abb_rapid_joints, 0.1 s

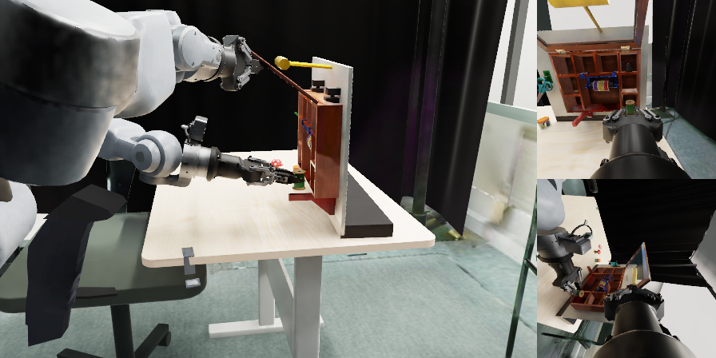R joints 0 56 -51 118 -27 -28 -15, 476 180 342, 59 80 -14, 8 11 99, 0. L joints 64 -53 3 -105 -34 1 -34, 555 190 112, 98 -7 -20, -7 -100 -1, 22. Camera 350 -734 406, 15 94 -30, 99 -15 0
T_ROB_R: MoveAbsJ [-0.4,56.2,-51.5,118.3,-27.4,-28.4,-14.9], vmax, fine, tool0;
T_ROB_R: g_MoveTo 0.0;
T_ROB_L: MoveAbsJ [64.2,-53.4,3.3,-104.6,-33.7,1.3,-33.6], vmax, fine, tool0;
T_ROB_L: g_MoveTo 22.4;

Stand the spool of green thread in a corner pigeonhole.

T_ROB_L: MoveAbsJ [62.8,-54.0,3.4,-103.5,-34.0,1.6,-33.2], vmax, fine, tool0;
T_ROB_L: g_MoveTo 8.3;
